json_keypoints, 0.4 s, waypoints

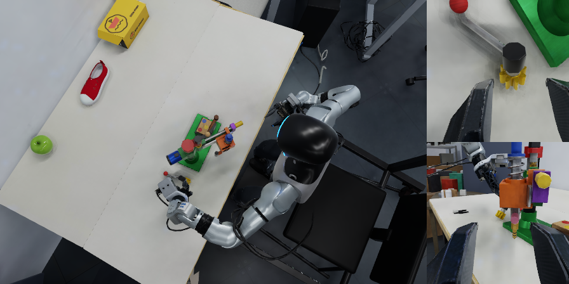R 125 -123 134, 42 88 21, 90 -43 -2, 35. L 306 243 84, 30 -52 -80, -48 -81 34, 37. Camera 156 274 1159, 11 -21 -97, -88 -47 0
{"right": {"points": [74.8, -229.3, 108.4, 100.2, -111.6, 134.2, 150.3, -135.2, 133.1]}, "left": {"points": [270.1, 305.1, 180.0, 292.6, 220.2, 93.6, 319.9, 265.9, 74.3]}}

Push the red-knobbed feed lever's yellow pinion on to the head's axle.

{"right": {"points": [74.9, -229.3, 108.5, 99.7, -111.3, 134.3, 151.1, -135.5, 133.0]}, "left": {"points": [282.9, 282.9, 145.5, 305.4, 198.0, 58.9, 332.8, 243.9, 39.7]}}
